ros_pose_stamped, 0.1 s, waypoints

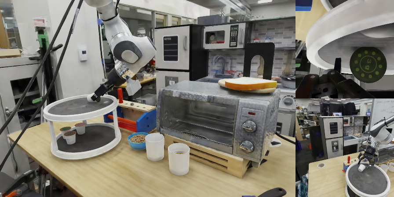R 572 236 203, -25 72 -64, -94 -33 0, 78. Camera -31 -427 433, 81 52 -28, 53 -85 -5
pose: {position: {x: 0.5724, y: 0.2363, z: 0.2030}, orientation: {x: -0.740, y: 0.523, z: 0.344, w: 0.246}}
gripper: {position: 0.0779}

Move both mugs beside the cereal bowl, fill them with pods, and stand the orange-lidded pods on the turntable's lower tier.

pose: {position: {x: 0.5731, y: 0.2357, z: 0.2023}, orientation: {x: -0.738, y: 0.525, z: 0.345, w: 0.246}}
gripper: {position: 0.0378}
